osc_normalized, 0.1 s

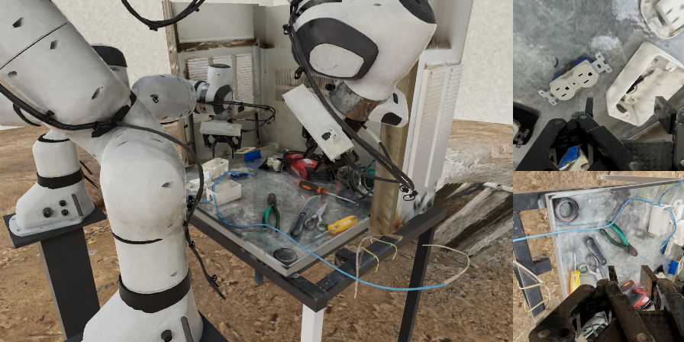R 336 -359 275, 18 57 -80, 0 82 58, 32. L 530 228 84, 15 21 -97, -72 69 4, 67. Camera -192 -783 520, 61 70 -37, 75 -66 0

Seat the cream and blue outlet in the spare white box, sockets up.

[0.000, 0.000, 0.000, 0.000, 0.000, 0.000, 0.27, 0.033, -0.033, -0.002, 0.023, -0.032, 0.108, -0.76]
